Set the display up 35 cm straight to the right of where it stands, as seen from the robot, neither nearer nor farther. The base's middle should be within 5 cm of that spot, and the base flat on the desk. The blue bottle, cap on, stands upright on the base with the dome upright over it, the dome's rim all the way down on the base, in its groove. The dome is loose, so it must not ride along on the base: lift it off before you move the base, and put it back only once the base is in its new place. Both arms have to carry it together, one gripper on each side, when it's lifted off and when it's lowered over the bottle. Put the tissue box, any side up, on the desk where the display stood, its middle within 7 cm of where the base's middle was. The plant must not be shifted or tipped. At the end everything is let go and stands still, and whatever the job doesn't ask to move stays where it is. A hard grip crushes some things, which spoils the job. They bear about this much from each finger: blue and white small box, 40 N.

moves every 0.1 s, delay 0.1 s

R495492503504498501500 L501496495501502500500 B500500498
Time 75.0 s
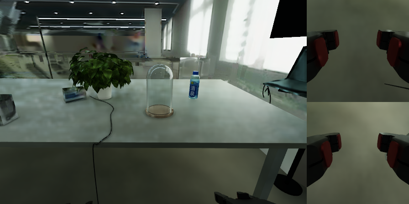C521 R606701393505568574600497496106e610643245 L391722395498568573600500502106e386645244 E500521

R488487504507497501500 L501491490501505499500
R480476507511495502500 L501487481502508499500
R474470509514493503500e524495477 L501483476503510499500
R472465512516492503500e527494478 L503481471503513498500
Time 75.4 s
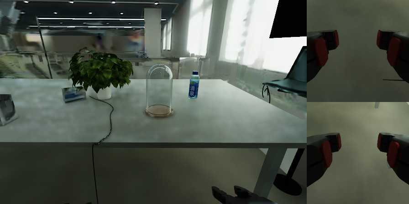C521 R600691397499557582600499502106e611643239 L392718390505567574600498494106e377642239 E500521

R473464511517491502500 L503478469503514498500
R470465509517490503500 L504477468503514498500
R466467506516490504500 L504477468503514498500
R462469501515488503500 L504477469503515498500
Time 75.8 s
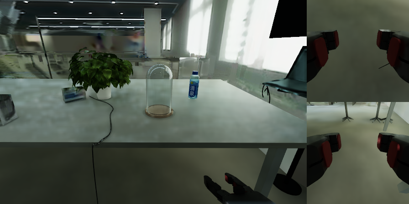C521 R588675402485534593599501515106e618641231 L392709377522563574597496474106e353630228 E500521

R458471497513487503500e509497496 L505477468503515497500
R455477490511485504500 L505476468503514497500
R451481484509483503500 L506476468504514498500
R450487479506483502500 L507477468504515498500
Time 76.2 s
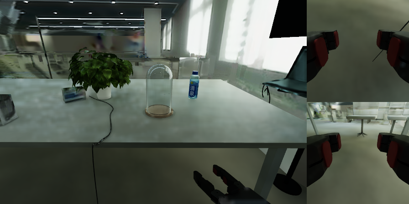C521 R569663399465516592593500536106e622640230 L392699365539559571589495455106e330606226 E500521

R451492476504483502500 L508477467503515497500e472434522
R453495472503482502500 L509478465502515497500
R454497469502482501500 L511479463502516497500
R457500466501482500500 L511480463502516497500
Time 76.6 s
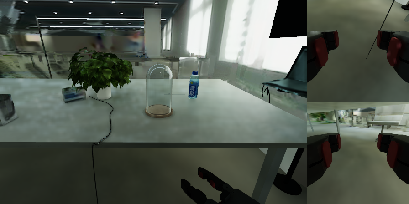C521 R547661387441510580581500559106e632636234 L392688354554553565579495439106e320582232 E500521

R459501464500482500500 L511480462503516497500
R463504461500482499500 L510479463503516498500
R465505458500482498500 L508478463503515498500
R469509455499482498500 L508477463503515497500
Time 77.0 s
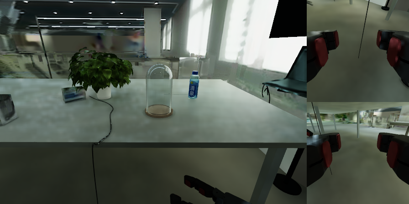C521 R530662371422510562562500579106e641630242 L394679341568549555564497423106e319575232 E500521

R471509454499482498500 L508477464502515497500
R475510453499483497500 L508477465502515497500
R476511452499484497500 L508478464503516497500
R478512453499484497500 L507480467502514498500
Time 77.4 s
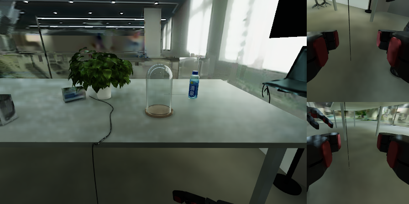C521 R518666351409514539540500592106e646625250 L395669328580544541547499412106e319574232 E500521

R478511454499484497500 L507481471502512498500
R484508466499488497500 L506486477501509498500
R488505477499492498500 L505491482501507499500
R494502490500496499500 L504496489500504499500
